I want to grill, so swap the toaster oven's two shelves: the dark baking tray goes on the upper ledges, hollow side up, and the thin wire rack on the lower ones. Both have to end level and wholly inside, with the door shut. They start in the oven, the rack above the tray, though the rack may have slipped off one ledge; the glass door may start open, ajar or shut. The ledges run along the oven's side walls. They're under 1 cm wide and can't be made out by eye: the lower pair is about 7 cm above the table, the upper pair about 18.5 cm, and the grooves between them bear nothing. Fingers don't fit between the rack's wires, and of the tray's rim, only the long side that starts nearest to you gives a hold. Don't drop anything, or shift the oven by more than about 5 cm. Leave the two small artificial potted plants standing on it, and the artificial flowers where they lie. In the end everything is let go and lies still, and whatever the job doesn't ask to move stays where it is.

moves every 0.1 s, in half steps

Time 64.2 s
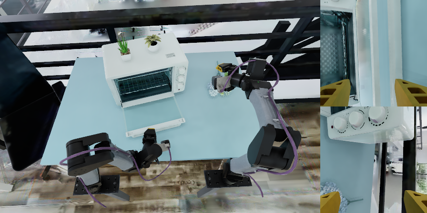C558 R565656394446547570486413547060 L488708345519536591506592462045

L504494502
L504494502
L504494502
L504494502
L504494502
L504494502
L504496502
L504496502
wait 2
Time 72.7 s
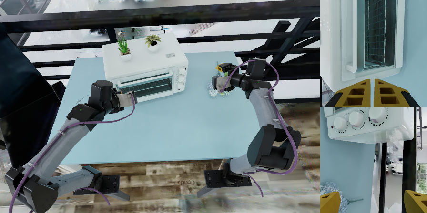C558 R565656394446547570486413547060 L454657368520560577518575436000

L505512476496510500500
L505510476496510500500
L505510478498510500500
L503508480498508500500
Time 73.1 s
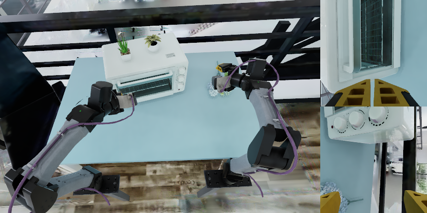C558 R565656394446547570486413547060 L454658367522561576516574435000

L503504486498506500500
L502502494
hold
hold
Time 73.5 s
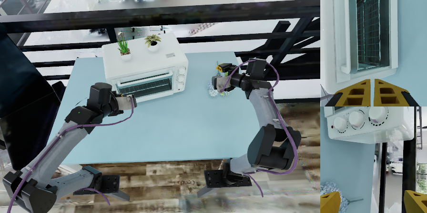C558 R565656394446547570486413547060 L454658365524562575515574434000

hold
hold
L500500502500498500540
L500500500500498500540
L500500502500500500540
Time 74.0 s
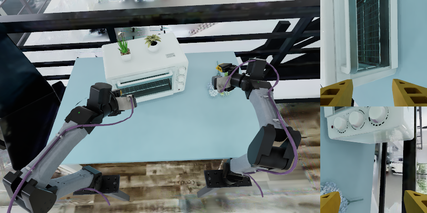C558 R565656394446547570486413547060 L454658365524562575515574434039

L500500502500500500540
L500500500500500500540
L500500500500500500527
L500500500500500500511
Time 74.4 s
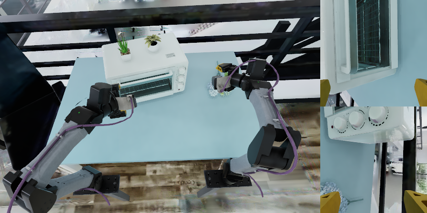C558 R565656394446547570486413547060 L454658365524562575515574434090

hold
hold
hold
hold
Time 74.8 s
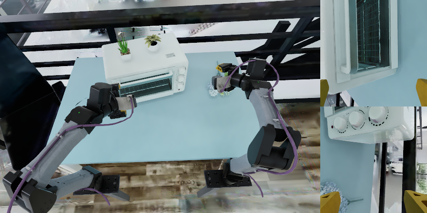C558 R565656394446547570486413547060 L454658365524562575515574434092

hold
hold
hold
hold
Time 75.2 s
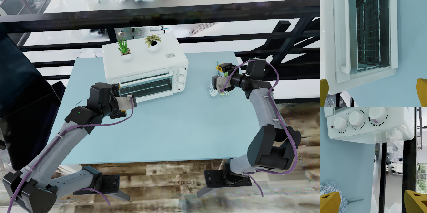C558 R565656394446547570486413547060 L454658365524562575515574434092

hold
hold
hold
hold
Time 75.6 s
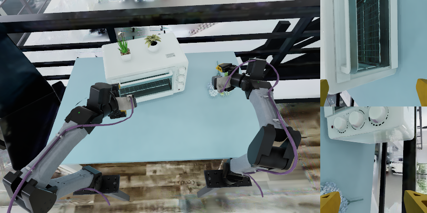C558 R565656394446547570486413547060 L454658365524562575515574434092

done
